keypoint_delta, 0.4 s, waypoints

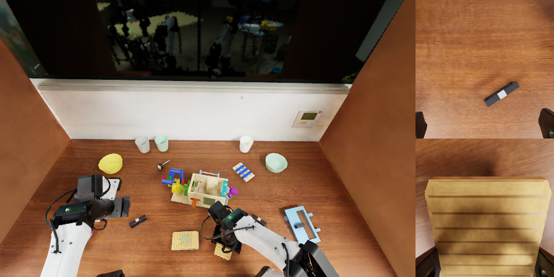R 96 839 214, -2 100 2, 94 3 -34, 65. L -319 687 299, -1 88 48, 100 0 3, 84. Camera 886, 2 73 69, 100 -3 0

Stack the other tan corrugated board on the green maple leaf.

R451484507500501464499499547 L500500500504500500495500500
